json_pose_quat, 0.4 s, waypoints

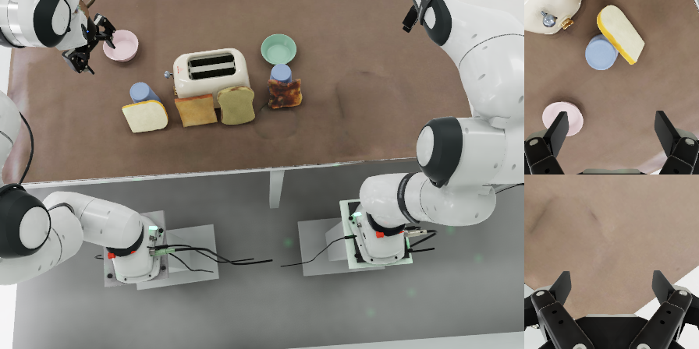R 480 -485 267, 1 1 -100, 71 -71 0, 88. L 421 374 269, 0 0 -100, -81 59 0, 88. Camera -178 -26 1145, 27 -1 -96, -7 -100 -1
{"right": {"position": [0.480, -0.485, 0.267], "rotation": [0.003, -0.923, -0.384, -0.005], "gripper": 0.088}, "left": {"position": [0.421, 0.374, 0.269], "rotation": [0.002, 0.455, -0.891, 0.001], "gripper": 0.088}}

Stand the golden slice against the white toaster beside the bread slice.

{"done": true}
